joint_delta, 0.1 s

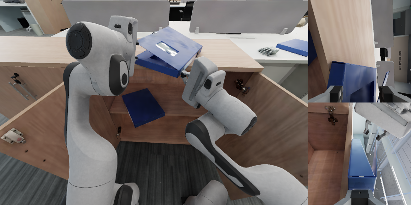R joints 48 -43 -13 -121 -10 175 -45, 369 -64 904, 81 58 10, -8 -6 100, 0. L joints 17 -22 -17 -73 -19 117 -33, 438 142 971, 88 -23 -41, 39 -14 91, 44. Camera -59 38 1168, 70 4 -71, 5 -100 0

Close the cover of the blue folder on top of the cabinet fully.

R533496468520504465474500 L506573484613529379468531
